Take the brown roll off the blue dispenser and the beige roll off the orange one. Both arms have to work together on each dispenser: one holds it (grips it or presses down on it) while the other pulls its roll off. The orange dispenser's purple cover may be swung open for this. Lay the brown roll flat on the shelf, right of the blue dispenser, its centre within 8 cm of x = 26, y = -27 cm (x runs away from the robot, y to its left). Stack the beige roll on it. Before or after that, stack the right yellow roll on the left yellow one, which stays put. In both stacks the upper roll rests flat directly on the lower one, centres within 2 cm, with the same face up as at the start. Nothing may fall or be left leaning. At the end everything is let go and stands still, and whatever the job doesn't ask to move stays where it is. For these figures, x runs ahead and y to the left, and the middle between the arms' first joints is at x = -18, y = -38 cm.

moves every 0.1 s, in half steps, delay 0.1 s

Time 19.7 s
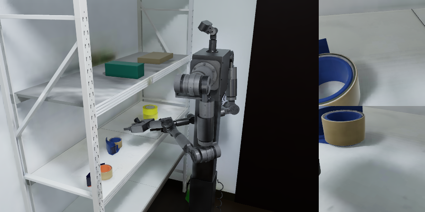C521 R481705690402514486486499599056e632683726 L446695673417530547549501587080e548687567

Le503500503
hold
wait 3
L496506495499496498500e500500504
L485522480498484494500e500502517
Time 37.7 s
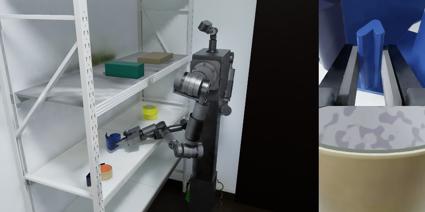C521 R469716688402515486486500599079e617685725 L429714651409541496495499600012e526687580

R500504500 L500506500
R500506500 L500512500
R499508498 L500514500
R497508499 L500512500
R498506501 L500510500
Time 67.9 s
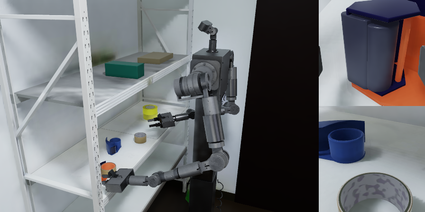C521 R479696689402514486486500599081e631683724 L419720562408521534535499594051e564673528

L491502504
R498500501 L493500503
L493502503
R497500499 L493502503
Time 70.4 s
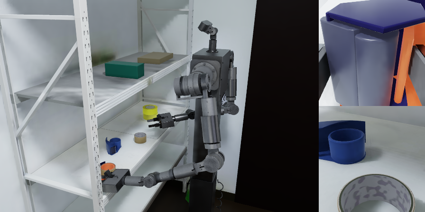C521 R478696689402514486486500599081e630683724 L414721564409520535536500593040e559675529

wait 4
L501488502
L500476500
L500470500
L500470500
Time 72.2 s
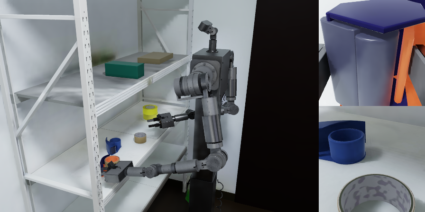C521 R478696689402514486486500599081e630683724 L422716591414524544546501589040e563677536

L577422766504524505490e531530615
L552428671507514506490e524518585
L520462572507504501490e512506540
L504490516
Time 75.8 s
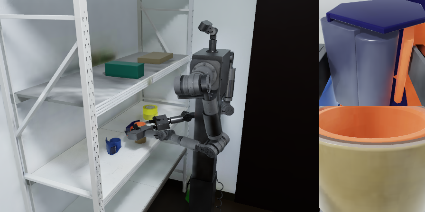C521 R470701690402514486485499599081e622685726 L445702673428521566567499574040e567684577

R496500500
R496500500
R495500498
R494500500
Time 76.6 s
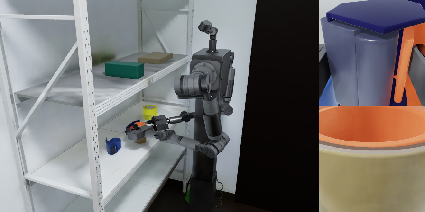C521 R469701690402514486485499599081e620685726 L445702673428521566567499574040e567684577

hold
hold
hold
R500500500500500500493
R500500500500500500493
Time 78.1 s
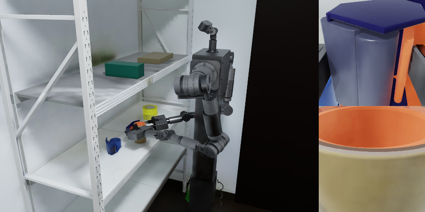C521 R468700690402515486485499599079e620685726 L445702673428521566567499574040e567684577

R500470500
R500468500
R500468500
R500478500
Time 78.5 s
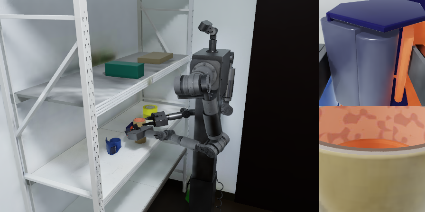C521 R468692691402514486486499599079e620685725 L445702673428521566567499574040e567684577

R500478500
R500474500
R500470500
R500470500
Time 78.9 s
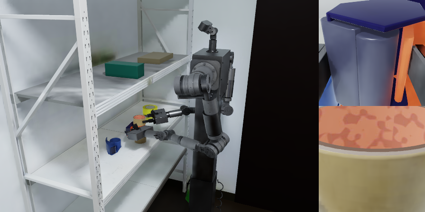C521 R468687691402514486486499599079e620684724 L445702673428521566567499574040e567684577

R500470500
R500470500
R500478500
R500490500
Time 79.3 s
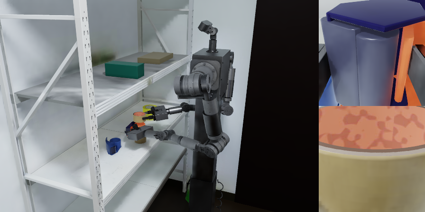C521 R468682691402514486486499599079e620684723 L445702673428521566567499574040e567684577

Re497504508
hold
hold
hold
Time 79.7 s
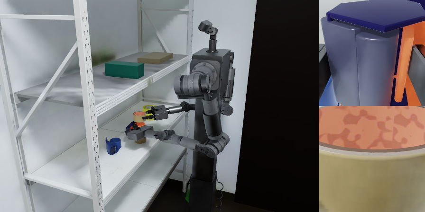C521 R468682691402514486486500599079e620684723 L445702673428521566567499574040e567684575

hold
L482510445500494500490e502500473
L448522323499482498490e505496405
L427514234497474499490e503486352
L441496274497480503490e501480370
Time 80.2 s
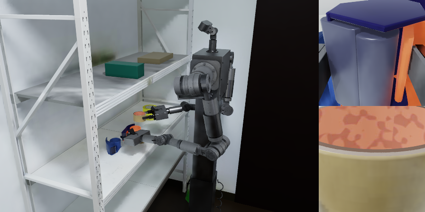C521 R468682691402514486486500599079e620684723 L436704643421521558558497581040e567683565

L475494396497492503490e499488438
L497500477
L500498500
hold
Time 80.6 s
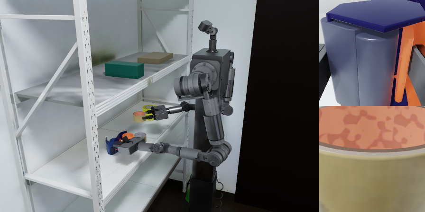C521 R468682691402514486486500599079e620684723 L432703629418520554555499583040e567681553

hold
hold
L488516466499498498490e496498484
L460552378499490496490e485490448
L429574272497478497490e477480410
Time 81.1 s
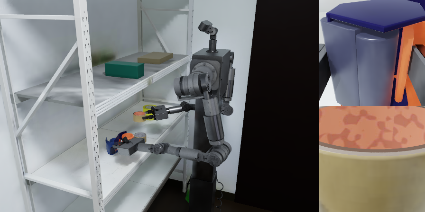C521 R468682691402514486486500599079e620684723 L429707620417520552553497585040e566680547

L417564204494472500490e470470394
L425524207497472503490e470466400
L450500290497480503490e479472431
L479496409496490501490e490488470
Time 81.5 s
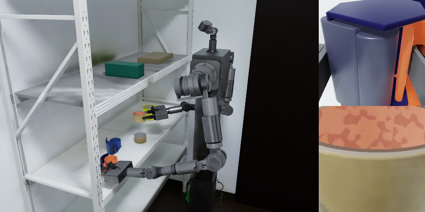C521 R468682691402514486486500599079e620684723 L414715565409520536536499593040e561676532

L495498483
hold
hold
hold
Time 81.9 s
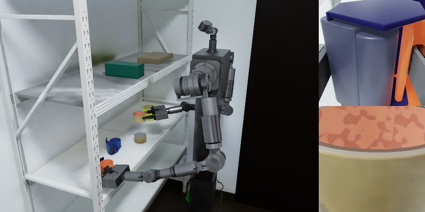C521 R468682691402514486486500599079e620684723 L414715563408521535535500594040e561675529

hold
R497526499e501500502
R495586493e500502504
R502634488e501502508
R508616488e500502506
R506556493e499502503
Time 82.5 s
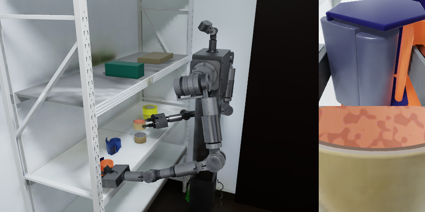C521 R468703689402514486486499599079e620684724 L414715563408521535535500594040e561675529

R501512497
hold
hold
hold
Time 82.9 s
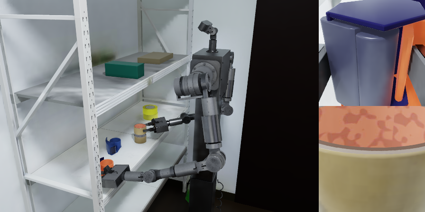C521 R469704688402515486486499599079e620684724 L414715563408521535535500594040e561675529

R500504500 L500506500
R501508502 L500510500
R501510502 L500512500
R501510502 L500510500
R500508500 L500508500
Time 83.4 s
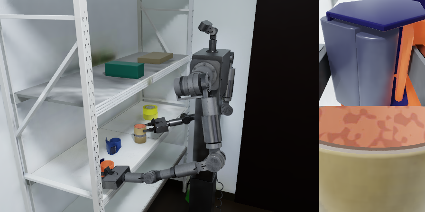C521 R469705688402514486486500599079e620684725 L414717563409521535535499594040e561675529

R500508500 L500508500
R501506502 L500506500
R499506503 L500506500
R498506501 L498506501
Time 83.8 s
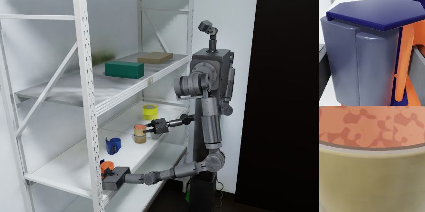C521 R469706689402514486486500599079e620685725 L414718563409521535535499594040e560675530

R500504500 L498506501
R500504500 L500504500
R500504500 L500504500
R501506502 L500504500
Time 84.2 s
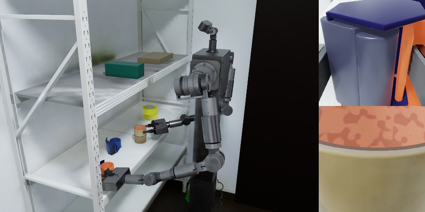C521 R469707689402514486486500599079e619685725 L414719563409521535535499594040e560676530

R501504502 L500506500
R500504500 L500506500
R500504500 L499504498
R500506500 L499504498
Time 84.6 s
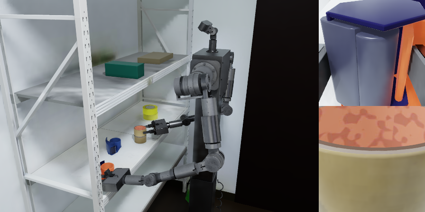C521 R469708689402514486486500599079e619685725 L414720563409521535535499594040e560676531

R500506500 L500506500
R501504502 L498504501
hold
hold
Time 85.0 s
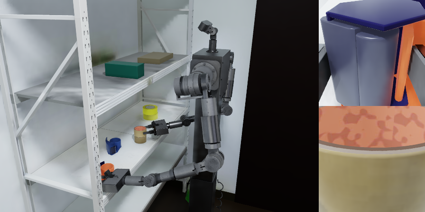C521 R469709689402514486486500599079e619685725 L414721563409521535535499594040e559676531

hold
hold
R499500498500500500514 L500500500500500500514
L500500500500500500512
L500500500500500500509
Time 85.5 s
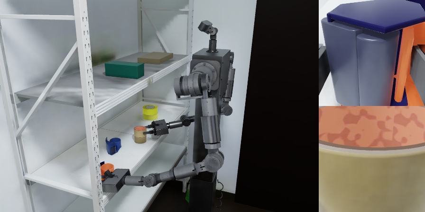C521 R469709689402514486486500599081e619685725 L414721563409521535535499594054e559676531

hold
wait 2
R507498501 L511498496
R517494504 L523494493
R521492504 L529492491
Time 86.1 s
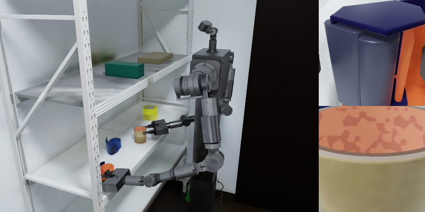C521 R469708689402514486486499599081e620685726 L415721563409521535536499593053e560676531

R520494503 L528492489
R518496501 L524494490
R516492502 L519488493
R516488502 L515480494
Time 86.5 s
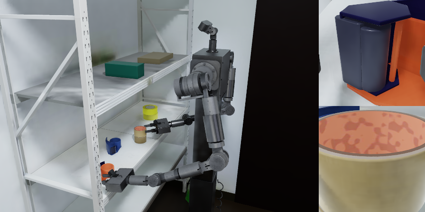C521 R473706690402513486486500599081e624684726 L420719562409521535536499593053e565673529

R516486502 L515476494
R515486500 L515476494
R513486501 L513478495
R512486502 L511478496
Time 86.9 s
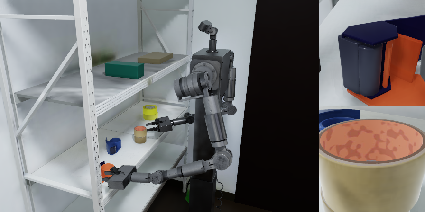C521 R476703691402513486486500599081e627684726 L423713561409520535536499593053e569671527

R512484502 L509474496
R513484501 L509472496
R513484501 L509472496
R512486502 L507478497
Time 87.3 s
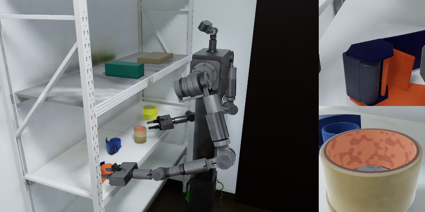C521 R478699691402513486486500599081e630684726 L425708560409520535535499593053e571669525

R506492500 L504488499
L502496499
hold
hold
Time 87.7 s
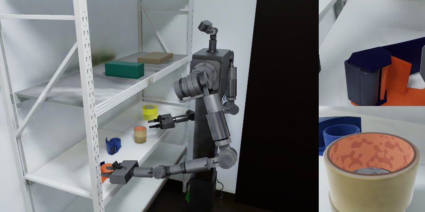C521 R479698691402513486486500599081e631683726 L426706560409520535536499593053e572667524

hold
L492494512500504500500e488496487
L474482543498512494500e458488461
L464470581495522487500e422474430
L471466611490532480500e392456410
L497482620483536474500e377438403
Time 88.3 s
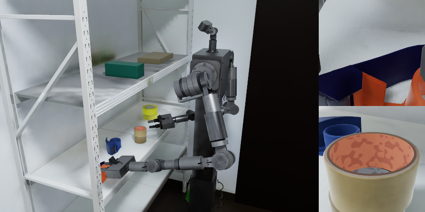C521 R479699691402514486486500599081e631683726 L421703574417531546547497588053e559661512

L529504605475536469500e377422409
L556526570469532467500e389416424
L563530537474524472500e415424444
L544522512481516484500e448448467
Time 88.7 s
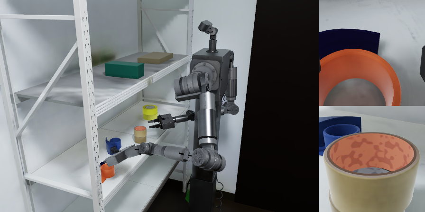C521 R479699691402514486486500599081e631683726 L431708590438558554564498576053e539649498

L516508502491508495500e478478487
hold
hold
hold
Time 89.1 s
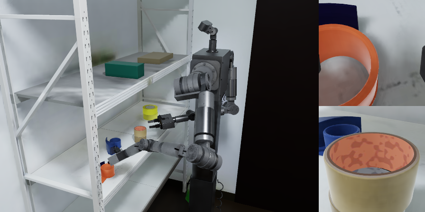C521 R479699691402514486486500599081e631683726 L433709590441561553567499574053e534644495

hold
L497508503500500500486
L493516509500500500486
L491518510500500500494
L492514507
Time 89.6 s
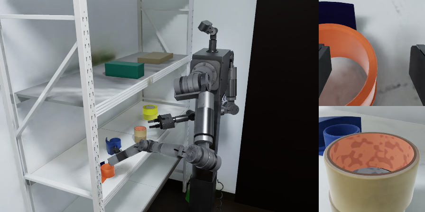C521 R479699691402514486486500599081e631683726 L432711591442561553567499574041e534646496

L494514507
L496514506
L495514504
L495512504
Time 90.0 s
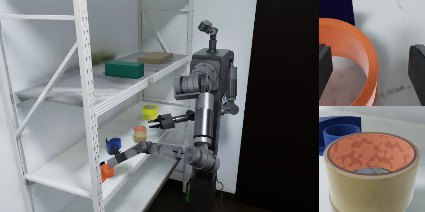C521 R479699691402514486486500599081e631683726 L431714592442561553567500574040e533649498

L495510504
L495508504
L497506503
L499506503
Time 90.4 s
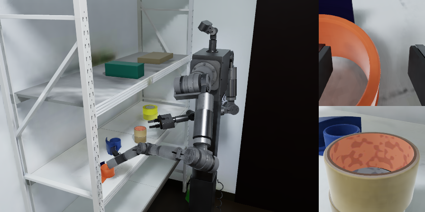C521 R479699691402514486486500599081e631683726 L430716593442561553567500574040e532650499

L499508503
L499508503
L498506501
L498506501
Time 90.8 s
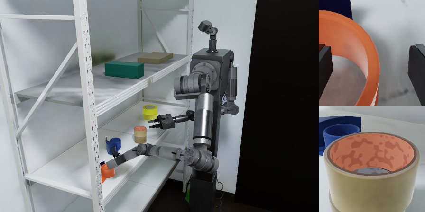C521 R479699691402514486486500599081e631683726 L430718593442561553567500574040e532651500

L498506501
L499504503
L499504503
L498504501
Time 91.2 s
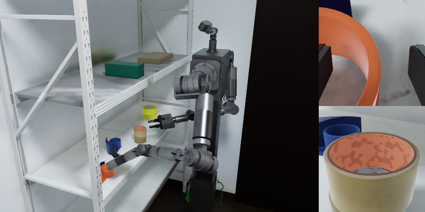C521 R479699691402514486486500599081e631683726 L430719594442561553567500574040e532651500

L498504501
L498504501
L499504503
L499504503
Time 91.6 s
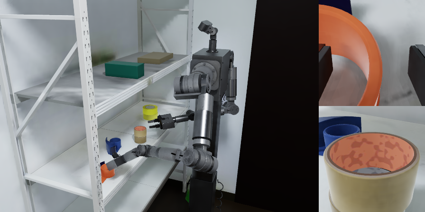C521 R479699691402514486486500599081e631683726 L429719594442561553567500574040e532652501

L498506501
L498506501
hold
hold
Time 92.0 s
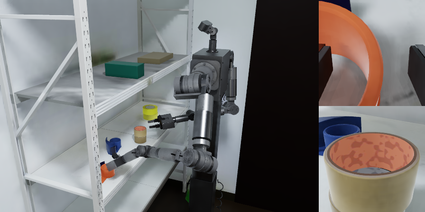C521 R479699691402514486486500599081e631683726 L429720594441561553567500574040e532653501

hold
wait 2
L500500500500500500461
L500500500500500500461
L500500500500500500480
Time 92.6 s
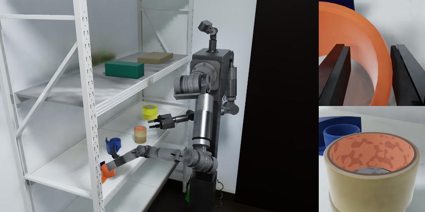C521 R479699691402514486486500599081e631683726 L429720594441561553567500574017e532653501

L500500500500500500488
L500500500500500500488
L500500500500500500488
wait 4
L499494498
L501488497
L500492496
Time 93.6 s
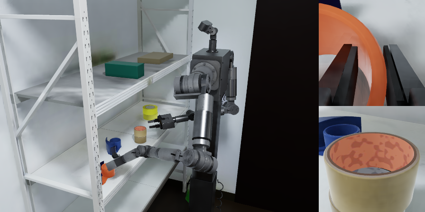C521 R479699691402514486486500599081e631683726 L429720594441561554567500574013e532653501

L500498496
L500500496
L500500496
L500500494
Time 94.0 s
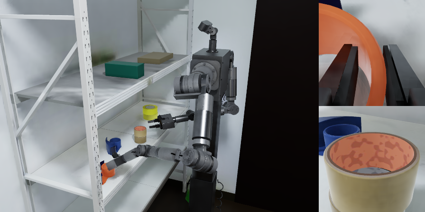C521 R479699691402514486486500599081e631683726 L429719594442561553567500574013e532652500

L500500496
L500502496500498500490
L499504498
L500504500
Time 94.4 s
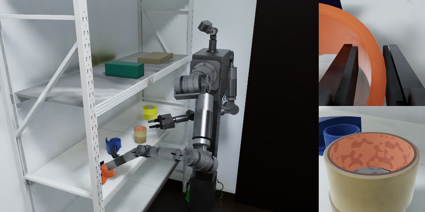C521 R479699691402514486486500599081e631683726 L429719593441561553567499574013e532651500

L502504499
L501506497
L501506497
L499504498
